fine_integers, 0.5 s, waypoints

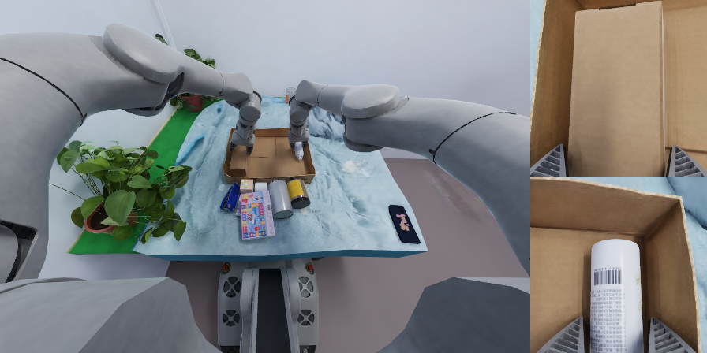R 714 -172 46, 36 -21 -91, -3 -98 21, 54. L 647 154 64, 26 25 -93, 3 -97 -25, 89. Base. Head 0 54. Camera 50 26 647, 59 -1 -80, 0 -100 1
71402,-17154,4587,28735,123,5402,5361,64708,15424,6429,-28581,62,-3914,8872,0,0,0,0,9455

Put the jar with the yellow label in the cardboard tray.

70405,-15152,8587,29670,1140,5507,5347,64707,14424,11429,-28815,1484,-4055,8878,-7,14,0,0,9445
